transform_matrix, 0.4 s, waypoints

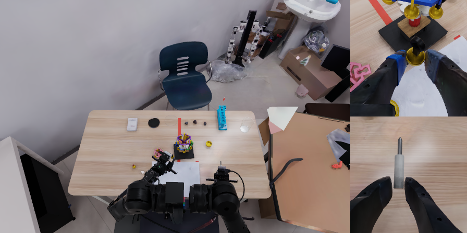R 224 -232 80, 83 -15 -53, -9 -99 13, 9. L 280 50 128, 71 -49 -50, -57 -82 1, 19. Camera -139 9 1249, 53 2 -85, 1 -100 -2
right matrix: 0.546 -0.093 0.832 0.224 0.060 -0.987 -0.149 -0.232 0.835 0.131 -0.534 0.080; gripper: 0.009
left matrix: 0.416 -0.566 0.712 0.280 -0.277 -0.824 -0.494 0.050 0.866 0.009 -0.499 0.128; gripper: 0.019

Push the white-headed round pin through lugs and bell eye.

right matrix: 0.479 0.096 0.873 0.236 0.218 -0.976 -0.012 -0.216 0.851 0.196 -0.488 0.095; gripper: 0.000
left matrix: 0.390 -0.634 0.667 0.283 -0.305 -0.773 -0.557 -0.007 0.869 0.014 -0.495 0.153; gripper: 0.000
